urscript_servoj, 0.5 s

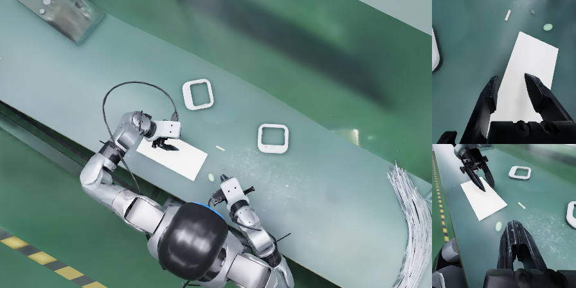R joints -6 -30 38 -54 28 59 -3, 182 20 62, 48 71 -52, 83 -56 0, 0. L joints -4 66 -6 -2 -20 18 -72, 216 199 14, 11 -65 -75, -93 -34 16, 41. Camera 93 -3 1277, 14 7 -99, 47 -88 0
servoj([-0.1051, -0.5275, 0.6686, -0.9501, 0.4850, 1.0353, -0.0557]) # right
rq_move(255) # right
servoj([-0.0726, 1.1526, -0.1043, -0.0401, -0.3524, 0.3227, -1.2626]) # left
rq_move(129) # left

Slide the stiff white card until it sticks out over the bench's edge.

servoj([0.0938, 1.1751, -0.0365, -0.1322, -0.3749, 0.2865, -1.2022]) # left
rq_move(130) # left
